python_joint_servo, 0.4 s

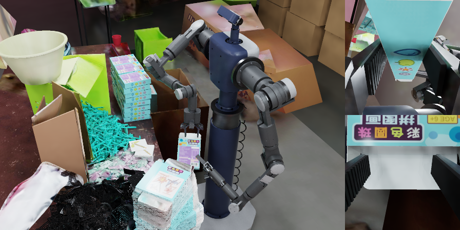R joints -30 107 6 -83 64 106 32, 214 0 84, -6 -11 -99, 91 -42 -1, 63. L joints -72 -86 107 -49 -136 89 44, 215 107 -2, 39 -84 38, 23 49 84, 35. Camera 869 1473 1329, -28 -78 -56, -94 34 0
right.servo_j([-0.518, 1.870, 0.100, -1.446, 1.112, 1.844, 0.554])
right.gripper.move(0.063)
left.servo_j([-1.259, -1.506, 1.867, -0.862, -2.372, 1.556, 0.765])
left.gripper.move(0.035)

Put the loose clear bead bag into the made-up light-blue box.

right.servo_j([-0.514, 1.876, 0.142, -1.458, 1.112, 1.890, 0.554])
right.gripper.move(0.075)
left.gripper.move(0.032)
